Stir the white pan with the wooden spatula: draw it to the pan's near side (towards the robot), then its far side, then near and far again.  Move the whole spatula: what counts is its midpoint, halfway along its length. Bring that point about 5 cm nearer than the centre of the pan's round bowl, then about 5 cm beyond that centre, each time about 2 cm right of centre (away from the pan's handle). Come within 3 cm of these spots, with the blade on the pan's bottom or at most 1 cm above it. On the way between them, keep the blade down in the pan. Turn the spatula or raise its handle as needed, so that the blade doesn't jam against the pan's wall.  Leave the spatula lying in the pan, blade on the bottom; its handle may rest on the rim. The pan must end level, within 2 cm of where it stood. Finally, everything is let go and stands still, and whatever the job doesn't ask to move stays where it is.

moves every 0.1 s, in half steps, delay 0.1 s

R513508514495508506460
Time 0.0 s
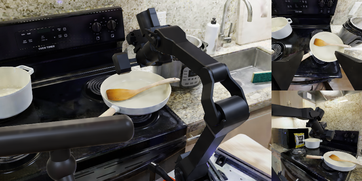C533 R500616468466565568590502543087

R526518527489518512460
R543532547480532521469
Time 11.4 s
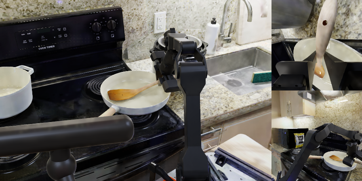C533 R524660515476589539526544414016

R499504497
hold
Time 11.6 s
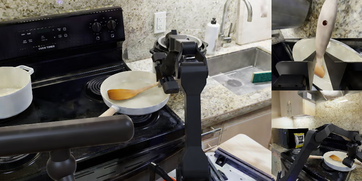C533 R524661515474589538524544414016

hold
hold
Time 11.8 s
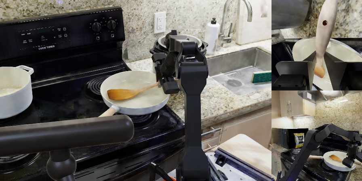C533 R524661515474589538524544414016

hold
R498500499500500500526
R500500500500500500526
R500502500500500500524
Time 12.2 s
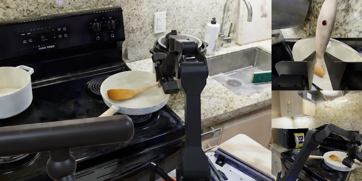C533 R524661515474588538524544414027

hold
hold
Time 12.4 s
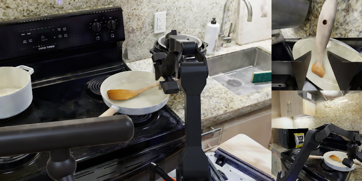C533 R524661515473588538524545414043

hold
hold
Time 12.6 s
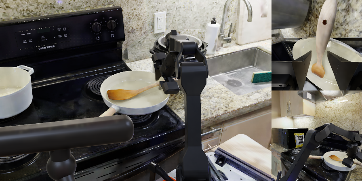C533 R524661515473588538524545414042

R503488495
R507478490
R514454482
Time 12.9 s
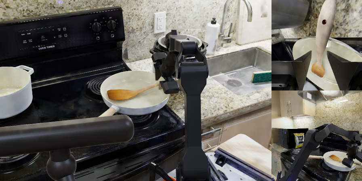C533 R524660514473588538523544414042

R519438476
R521426473
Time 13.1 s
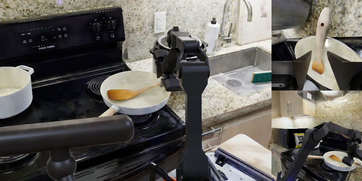C533 R526655512474588538523544413042

R520426470
R514440478
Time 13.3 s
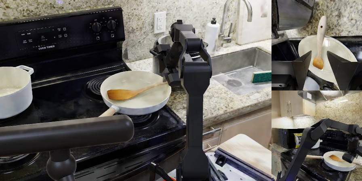C533 R528648510474588538523545414042

R510456485
R504480493
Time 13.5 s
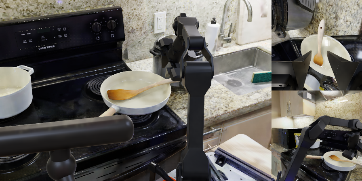C533 R530642508474588539523545414042

R501494498
hold
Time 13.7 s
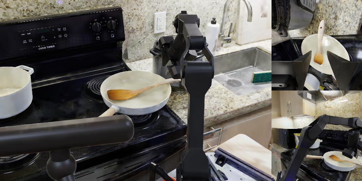C533 R530640507473588539523545414042

hold
hold
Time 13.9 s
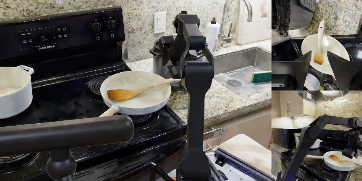C533 R530640507473588539523545414042

hold
hold
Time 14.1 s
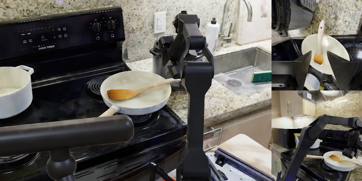C533 R530640507473588539523545414042

hold
hold
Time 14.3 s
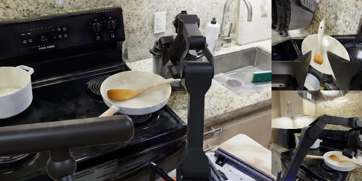C533 R530640507473588539523545414042

hold
hold
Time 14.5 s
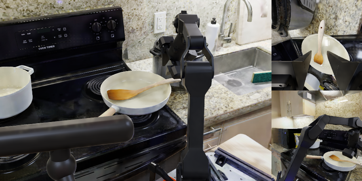C533 R530640507473588539523545414042

hold
hold
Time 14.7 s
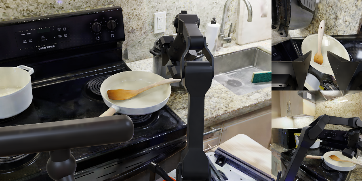C533 R530640507473588539523545414042

hold
hold
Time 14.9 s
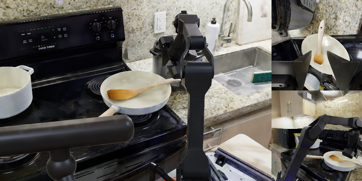C533 R530640507473588539523545414042

done
